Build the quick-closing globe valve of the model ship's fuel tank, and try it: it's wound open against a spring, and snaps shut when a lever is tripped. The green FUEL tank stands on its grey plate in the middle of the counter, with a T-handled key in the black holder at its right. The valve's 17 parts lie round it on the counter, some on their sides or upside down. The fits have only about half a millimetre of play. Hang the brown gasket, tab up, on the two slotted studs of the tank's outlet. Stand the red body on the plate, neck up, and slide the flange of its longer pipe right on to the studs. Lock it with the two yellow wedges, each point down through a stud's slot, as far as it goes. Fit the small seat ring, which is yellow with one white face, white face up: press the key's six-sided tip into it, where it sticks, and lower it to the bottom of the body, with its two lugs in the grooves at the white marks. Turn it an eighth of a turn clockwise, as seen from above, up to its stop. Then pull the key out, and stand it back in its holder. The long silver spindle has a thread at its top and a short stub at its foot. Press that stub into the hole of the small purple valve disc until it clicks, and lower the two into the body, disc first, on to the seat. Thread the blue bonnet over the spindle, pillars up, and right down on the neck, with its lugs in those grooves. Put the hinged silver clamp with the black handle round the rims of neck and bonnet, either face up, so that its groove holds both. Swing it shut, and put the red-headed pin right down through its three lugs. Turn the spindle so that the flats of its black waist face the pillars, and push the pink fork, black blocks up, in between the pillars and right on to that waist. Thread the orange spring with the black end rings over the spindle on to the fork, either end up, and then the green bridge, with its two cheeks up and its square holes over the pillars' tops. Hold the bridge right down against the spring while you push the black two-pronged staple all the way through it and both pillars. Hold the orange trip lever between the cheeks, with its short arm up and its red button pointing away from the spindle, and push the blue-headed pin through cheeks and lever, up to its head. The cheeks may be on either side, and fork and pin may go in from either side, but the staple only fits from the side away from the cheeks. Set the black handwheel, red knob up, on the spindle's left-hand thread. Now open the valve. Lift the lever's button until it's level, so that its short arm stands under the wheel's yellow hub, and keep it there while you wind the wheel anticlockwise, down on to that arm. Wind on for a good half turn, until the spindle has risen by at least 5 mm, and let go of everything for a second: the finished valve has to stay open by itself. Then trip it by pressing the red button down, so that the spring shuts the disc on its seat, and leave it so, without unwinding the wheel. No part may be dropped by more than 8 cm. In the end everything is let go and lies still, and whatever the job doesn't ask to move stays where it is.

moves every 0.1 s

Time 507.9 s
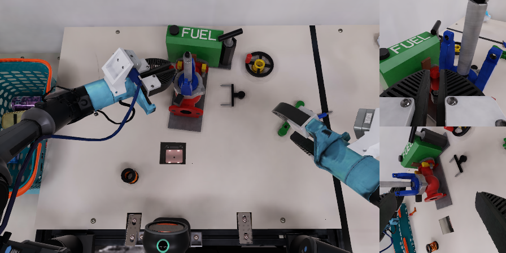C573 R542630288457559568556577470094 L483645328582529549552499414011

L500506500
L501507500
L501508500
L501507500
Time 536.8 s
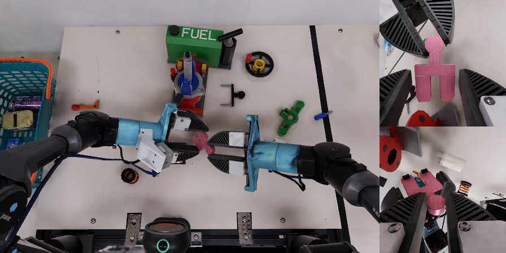C573 R505656280417552521500538407021 L501660287591542500467571438057

L483493499
L485492496
L487492495
L488492495
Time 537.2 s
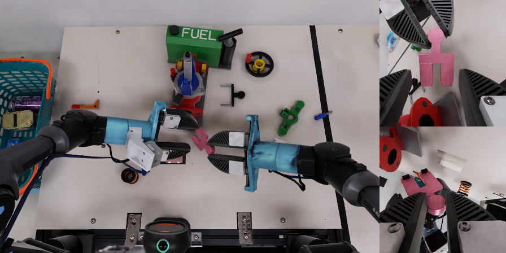C573 R505656280417552521499538407021 L495658288591542501468571438057

L489493495
L491494495
L491495494
L491495495
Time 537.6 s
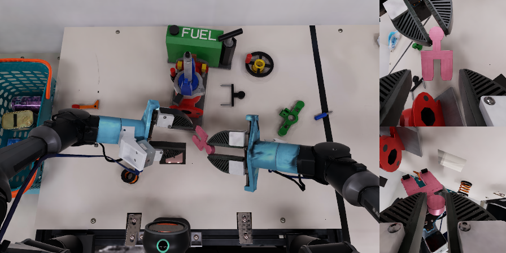C573 R505656280417551522499538407021 L492656288591542501468572438057

L492494495
L495495495
L497497495
L499498495
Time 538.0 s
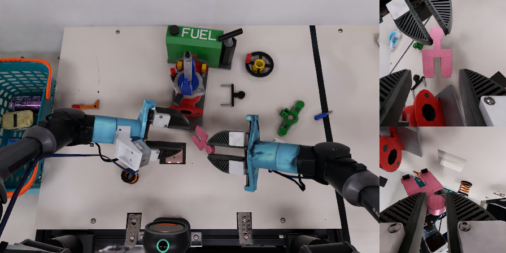C573 R505656280417551522499538407021 L491655288591542501468572438057

L499498495
L500498495
L500498495
L500499496
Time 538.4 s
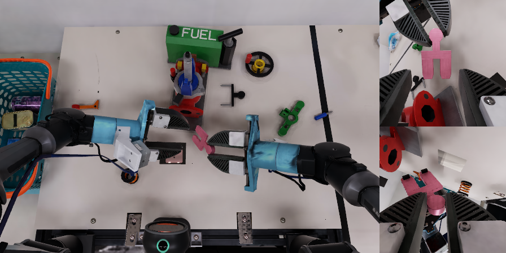C573 R505656280417551522499538407021 L491655287591542500467571438057

L500499498
hold
hold
hold
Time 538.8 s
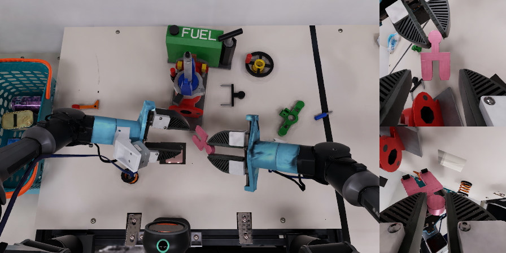C573 R505656280417551522499538407021 L491655287591542499467571438057

hold
R505495500506499495490 L497495501500492500500
R510490501512498491490 L494491501501484500500
R513488502516496486490 L491488503502477500500
R513489503518494483490 L489488508503474501500
